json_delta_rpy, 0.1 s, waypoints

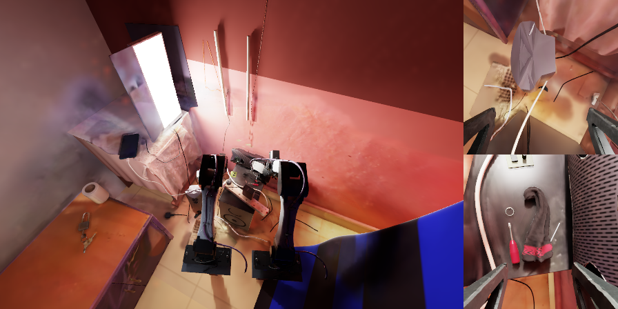R 463 -99 465, 32 32 -89, 91 -37 19, 63. L 402 230 427, -7 55 -83, 98 18 3, 90. Camera -118 50 1394, 62 3 -79, 7 -100 2

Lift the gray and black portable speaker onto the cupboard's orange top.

{"right": {"position": {"x": 0.0, "y": -0.8, "z": -0.7}, "rotation": {"roll": 0.1, "pitch": -0.1, "yaw": -0.7}, "grip": 0.69}, "left": {"position": {"x": -11.6, "y": 6.8, "z": -0.3}, "rotation": {"roll": 1.7, "pitch": 3.2, "yaw": -0.2}}}
